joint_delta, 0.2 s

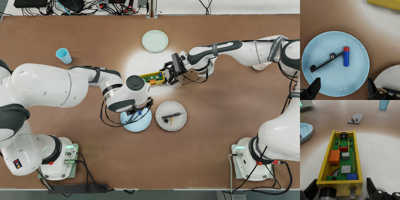R joints -21 68 57 -115 25 166 -115, 457 -46 19, -16 83 -53, 98 19 0, 88. L joints -58 11 -8 -139 2 148 -93, 206 81 95, 0 0 -100, 43 -91 0, 88. Camera -91 17 1055, 35 1 -94, 0 -100 -1

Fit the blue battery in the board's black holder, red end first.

R499495500496500499502501 L500500500500500500500501
